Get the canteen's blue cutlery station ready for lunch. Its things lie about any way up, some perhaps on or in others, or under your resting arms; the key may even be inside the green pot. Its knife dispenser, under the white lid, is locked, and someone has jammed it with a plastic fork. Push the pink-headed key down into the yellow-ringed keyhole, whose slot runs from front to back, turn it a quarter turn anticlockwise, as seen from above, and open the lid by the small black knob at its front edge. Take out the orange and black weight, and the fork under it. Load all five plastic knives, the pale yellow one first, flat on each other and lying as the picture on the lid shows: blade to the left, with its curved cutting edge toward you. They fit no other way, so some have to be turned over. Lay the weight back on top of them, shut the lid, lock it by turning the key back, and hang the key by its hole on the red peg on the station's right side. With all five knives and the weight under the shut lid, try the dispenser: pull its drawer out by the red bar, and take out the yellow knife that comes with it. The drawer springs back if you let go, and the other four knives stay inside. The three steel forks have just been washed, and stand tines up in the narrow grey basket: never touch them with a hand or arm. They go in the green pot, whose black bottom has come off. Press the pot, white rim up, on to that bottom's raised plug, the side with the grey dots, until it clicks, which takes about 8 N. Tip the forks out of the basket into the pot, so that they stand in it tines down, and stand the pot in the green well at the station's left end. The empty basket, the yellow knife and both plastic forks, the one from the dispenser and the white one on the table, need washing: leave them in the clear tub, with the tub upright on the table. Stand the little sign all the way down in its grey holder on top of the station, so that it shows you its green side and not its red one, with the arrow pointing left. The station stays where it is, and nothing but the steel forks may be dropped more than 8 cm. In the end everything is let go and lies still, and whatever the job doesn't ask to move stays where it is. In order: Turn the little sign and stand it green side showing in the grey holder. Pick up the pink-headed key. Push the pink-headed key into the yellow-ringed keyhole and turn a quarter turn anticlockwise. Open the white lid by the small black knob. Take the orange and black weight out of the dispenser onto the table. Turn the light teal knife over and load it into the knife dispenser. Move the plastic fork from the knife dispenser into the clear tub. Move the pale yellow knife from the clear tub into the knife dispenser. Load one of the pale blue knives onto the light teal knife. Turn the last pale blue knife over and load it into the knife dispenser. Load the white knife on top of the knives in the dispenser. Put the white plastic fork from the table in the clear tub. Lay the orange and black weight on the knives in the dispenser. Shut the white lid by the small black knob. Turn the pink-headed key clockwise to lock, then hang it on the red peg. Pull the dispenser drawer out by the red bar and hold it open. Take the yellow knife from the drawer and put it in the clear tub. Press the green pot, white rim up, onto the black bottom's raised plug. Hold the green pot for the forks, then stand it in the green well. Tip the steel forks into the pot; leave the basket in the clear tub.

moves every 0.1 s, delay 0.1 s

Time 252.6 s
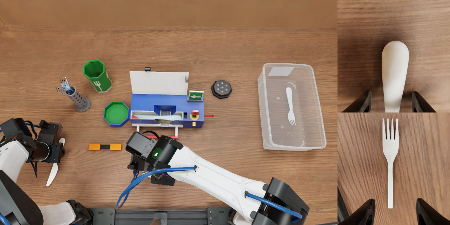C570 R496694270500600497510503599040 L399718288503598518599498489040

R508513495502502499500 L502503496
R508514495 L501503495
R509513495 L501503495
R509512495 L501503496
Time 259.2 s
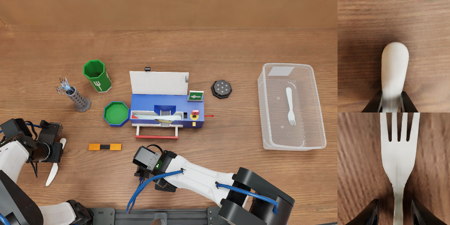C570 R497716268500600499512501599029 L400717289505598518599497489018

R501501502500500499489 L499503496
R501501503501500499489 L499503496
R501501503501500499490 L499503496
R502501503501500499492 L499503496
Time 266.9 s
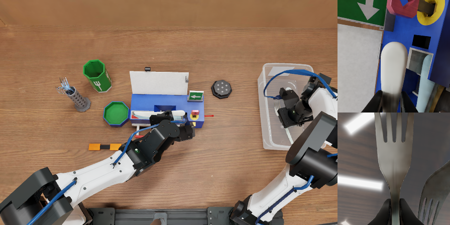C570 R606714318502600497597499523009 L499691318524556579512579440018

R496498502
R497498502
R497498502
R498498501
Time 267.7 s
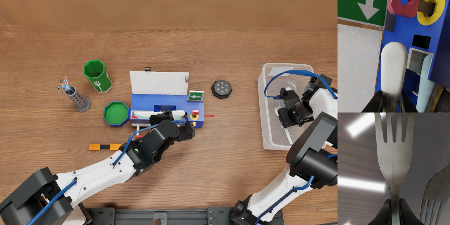C570 R605714318500600498598501521009 L499691318524556579512579440018

R500498500
R500498500
R501497500
R501498500
R501498500
R501498500500500500522 L500499500
R501498501500500500522
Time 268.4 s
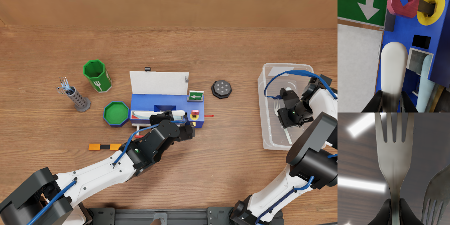C570 R605715318499600498598501521013 L499691318524556579512579440018

R501482501500500500513 L498503501
R501468501 L496508501500500499500
R505458507503500498500 L494511501
R509449515507500496500 L491520498
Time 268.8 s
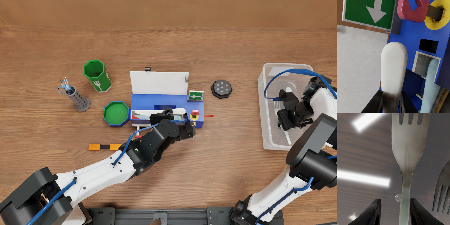C570 R603711314496600494598505521029 L499689320525554581515580442018

R508448513506500496500 L489528495497500503500
R507453511505500497500 L489531494496500504500
R499457505508500498500 L488535494495501506500
R491460498512501498500 L488537494495501506500
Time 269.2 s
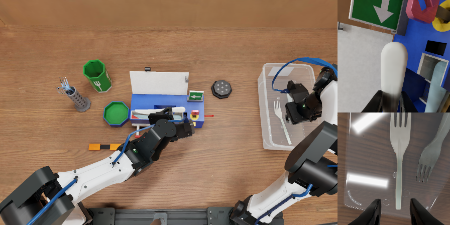C570 R604697316498600496598503521029 L499690321526551582518581444018

R488464495512501499500 L488535493495501506500
R480472487512502502500 L489532493495501506500
R475481483513503503500 L490529493495500506500
R472483479514503504500 L490527493496500506500
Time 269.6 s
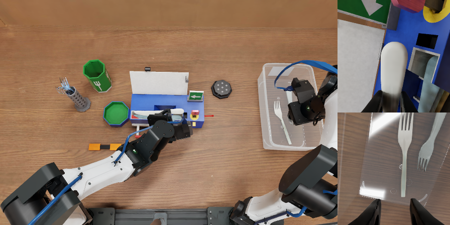C570 R598685312499600509598499521029 L498693321527552581517580443018

R472479480515504504500 L490526493492501506500
R472478481516504504500 L490526494488501507500
R472480482516504505500 L492522495486501507500
R472481481515504505500 L499511499486501503500
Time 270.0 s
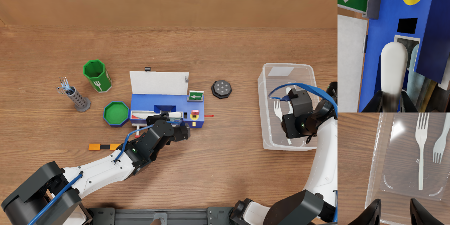C570 R589678303498597526598497518029 L496698319525560576512576436018

R471481482515504505500 L499510500484500502500
R472481483515504505500 L500509501484500501500
R482488491511503505500 L500509501489500500500
R485490492509503505500 L500511500490500501500
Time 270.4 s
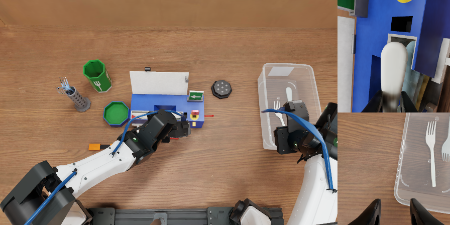C570 R580671295497590542599496515029 L496698319523571566509567426018

R485494492507502505500 L500515498488500502500
R484492491507502505500 L500515499488500502500
R486491492506502504500 L500513500490500501500
R489495493504502505500 L500513498491500501500
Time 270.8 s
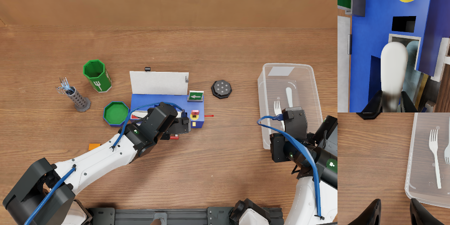C570 R575667292496586551599497513029 L496698319523577559507560420018

R491497495503502504500 L500513498492500501500
R493499496502502504500 L500513498493499501500
R494499497502502504500 L499513498493499501500
R496501498500501504500 L499514498486500503500
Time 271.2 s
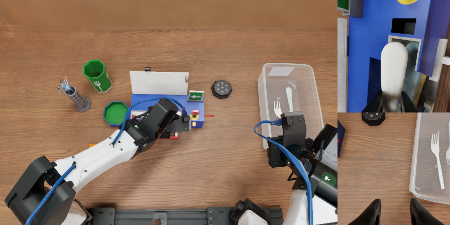C570 R572665289495583556599497512029 L496698319523580555507555417018

R498502500499501503500 L499515499480501505500
R500503501499501503500 L501514501477501504500
R500502501 L501514501476501503500
R500503501 L502514501475501503500
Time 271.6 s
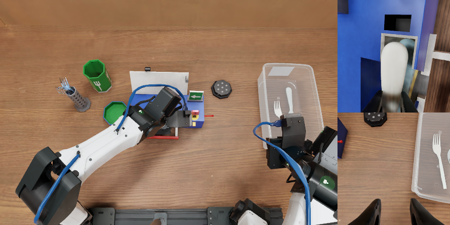C570 R571665289495582557599498512029 L496699319519591537503538407018

R500502501 L502515500475502503500
R500502501 L502517500475502503500
R501502501 L502519500475503503500
L502519500482502502500
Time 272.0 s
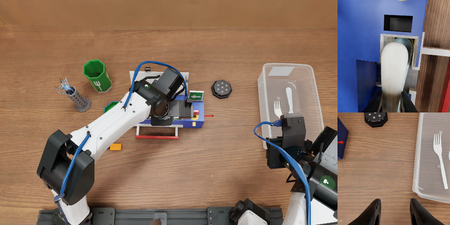C570 R571665289494582557599500511029 L496698318515598512502511401018

L502520500490502501500
L500520500495501502500
L498518500496501502500
L498515500497501502500
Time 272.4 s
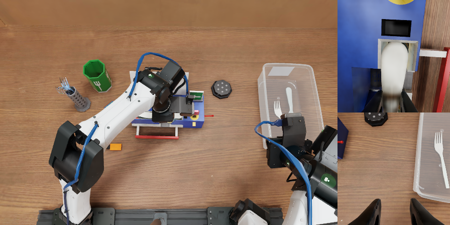C570 R571665289493583556599501511029 L497699318515599502501502400018

L498515500497501502500
L498514500497501502500
L498508500
hold
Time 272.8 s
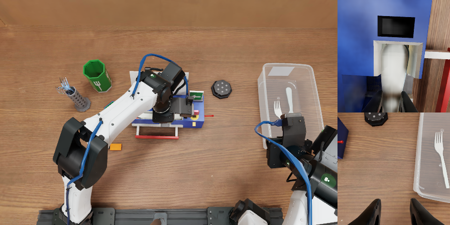C570 R571665289493583556599501511029 L496702318514599499500499400018

hold
hold
L499501500500500500514
L499501500500500500513
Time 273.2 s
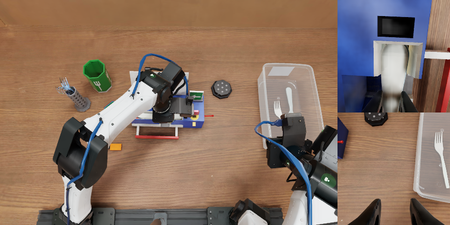C570 R571665289493583556599501511029 L496702318514599499500499400020

L499501500500500501508
hold
hold
hold
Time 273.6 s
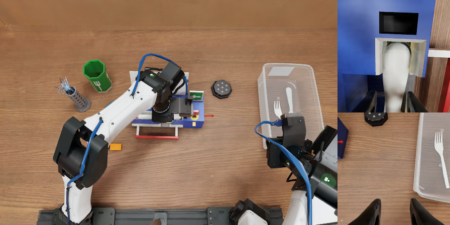C570 R571665289493583556599501511029 L496703319513599499500499400030

L499481498
L497463496
L485449493
L474441491503499499500
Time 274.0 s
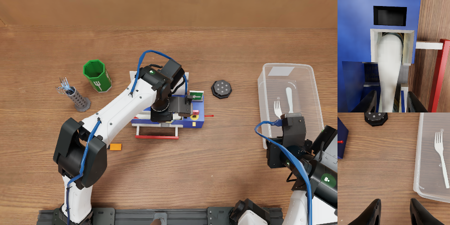C570 R571665289493583556599501511029 L494698317511599496500496400030

L465444488504499499505
L466449491507500498505
L465460488506501499500
L472476486503501501500
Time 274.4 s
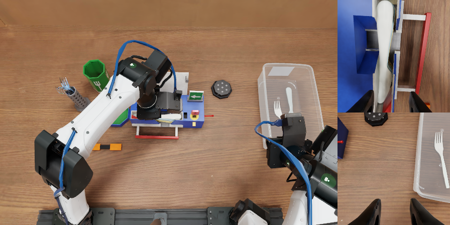C570 R571665289493583556599501511029 L485684314511599498502498400035

L468487483501501502500
L463493480500501503500
L456492477500501503500
L465491481502502502500
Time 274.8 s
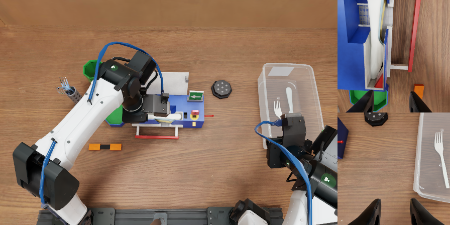C570 R571665289493583556599501511029 L474681310508600498502497400035

L466495481502502502506
L464501479501502503506
L458504478501501503500
L468501483
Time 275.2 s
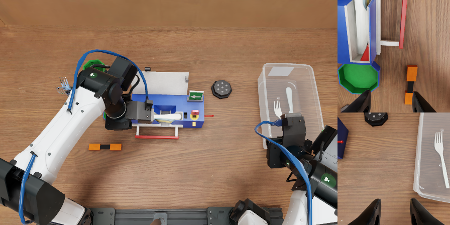C570 R571665289493583556599501511029 L463681305505600497502497400040

L470506484502502502500
L470514483502503502500
L464520479500502503500
L472514482
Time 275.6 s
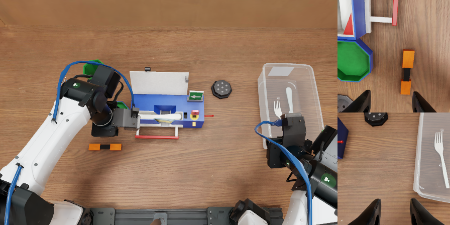C570 R571665289493583556599501511029 L453685301503600498502498400040

L476517485
L479522486
L477525483500502502500
L480521484
